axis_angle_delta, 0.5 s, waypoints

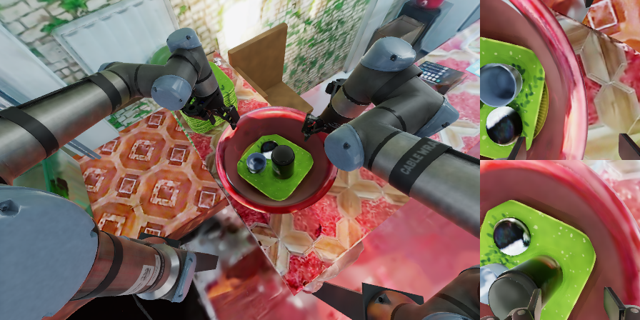R 451 -111 397, -1 20 -98, -8 -98 -20, 62. L 481 207 384, -4 -17 -98, 26 95 -17, 87. Camera 72 3 962, 43 18 -88, 20 -97 -10

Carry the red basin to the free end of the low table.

right position: -8.5 -9.0 -0.6; rotation: 0.77 -0.23 -0.59 19.4; gripper: 6.2
left position: 0.0 0.0 0.0; rotation: 0.19 0.08 -0.98 0.1; gripper: 8.8
